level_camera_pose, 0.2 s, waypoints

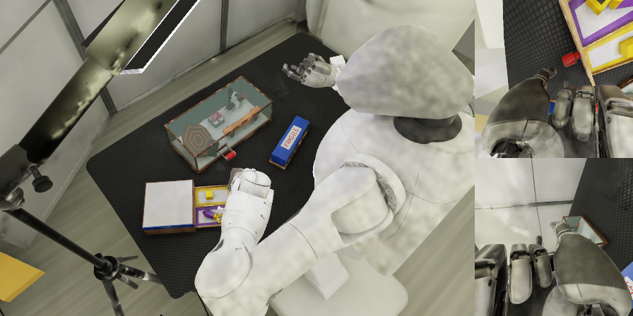R 184 809 867, -69 11 71, 61 62 49, 34, tips -42 -76 200, -38 -116 199, -18 -77 99, 1 -78 93, 19 -85 82. L 32 994 458, -10 99 -10, -31 6 95, 29, tips -47 79 196, -46 116 197, -21 74 101, -1 77 95, 18 83 84. Camera 1043, 0 86 52, 100 0 0
R546702467431511571561562549034t500500500i500500500m500500500r500500500l500500500 L508748364490599490469506595029t500500500i500500500m500500500r500500500l500500500

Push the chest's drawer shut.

R546702467431511571561562550036i500501500 L508748364489599489469508595030t500501500i500499500
